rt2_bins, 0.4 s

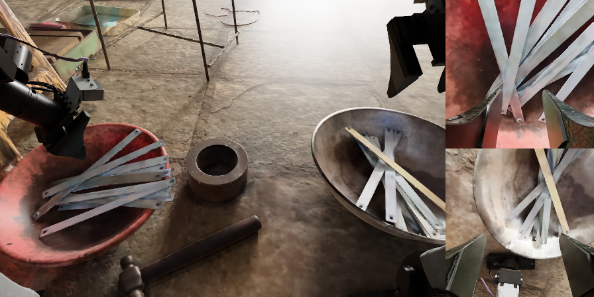R 273 -348 320, 48 0 -88, 0 -100 0, 87. L 349 312 177, 29 -40 -87, -85 -52 -5, 48. Camera -86 20 576, 70 -5 -72, -10 -99 -3

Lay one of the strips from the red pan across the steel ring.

0 128 128 128 128 128 128 0 138 115 103 128 127 123 129
